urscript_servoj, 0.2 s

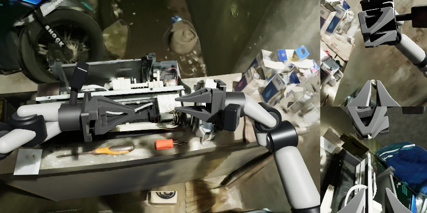R joints -2 32 -3 -109 15 -33 -74, 455 -58 251, 8 99 -8, 73 0 69, 17. L joints -45 63 -57 -105 82 11 -54, 435 53 257, 8 -99 -8, -81 -12 57, 5. Camera 212 35 713, 46 -9 -88, -7 -100 7
servoj([-0.0339, 0.5526, -0.0521, -1.8943, 0.2570, -0.5837, -1.2861]) # right
rq_move(206) # right
servoj([-0.7853, 1.0967, -0.9973, -1.8241, 1.4366, 0.1861, -0.9350]) # left
rq_move(241) # left

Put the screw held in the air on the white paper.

servoj([-0.0041, 0.6115, -0.0155, -1.9182, 0.2708, -0.5059, -1.2790]) # right
rq_move(203) # right
servoj([-0.7632, 1.1829, -1.0246, -1.8571, 1.3827, 0.0953, -0.8780]) # left
rq_move(253) # left
